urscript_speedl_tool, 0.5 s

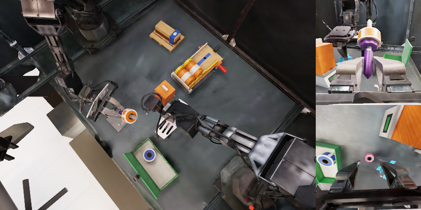R 46 752 149, -1 100 1, 61 0 80, 60. L -135 677 175, 88 -10 -47, -47 0 -88, 14. Camera 793, -1 96 29, 100 1 0

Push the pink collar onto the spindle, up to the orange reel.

speedl(in_tool([0.002, 0.001, 0.002, 0.00, 0.00, 0.00]), a=5) # right
rq_move(38) # right
speedl(in_tool([0.000, 0.000, 0.000, 0.00, 0.00, 0.00]), a=5) # left
rq_move(255) # left
